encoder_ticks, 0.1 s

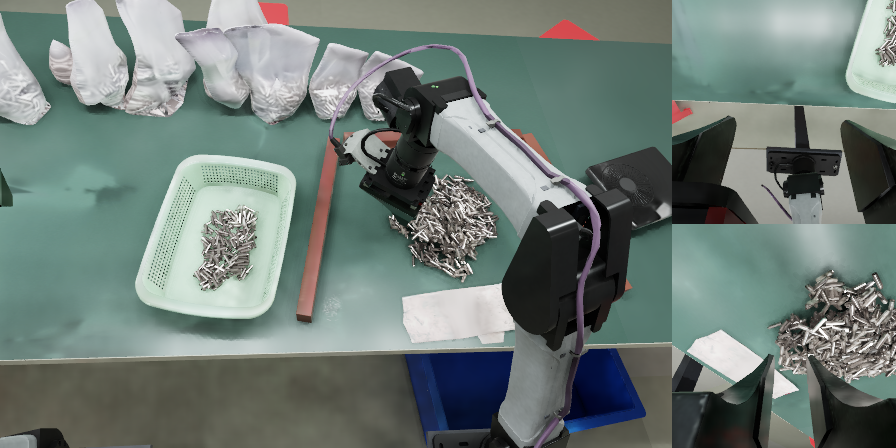R joints 20 120 106 -72 -4 -40, 374 -189 109, 4 8 -100, 86 -51 -1, 26. L joints 11 85 111 -88 4 10, 271 356 317, 46 2 -89, 1 -100 -1, 87. Camera 2 3 736, 48 -10 -87, -5 -99 9
2273,3414,3255,1226,2005,1597,26,2178,3018,3308,1046,2098,2158,87

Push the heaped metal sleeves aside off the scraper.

2312,3492,3300,1224,2032,1523,26,2178,3018,3308,1046,2098,2158,87
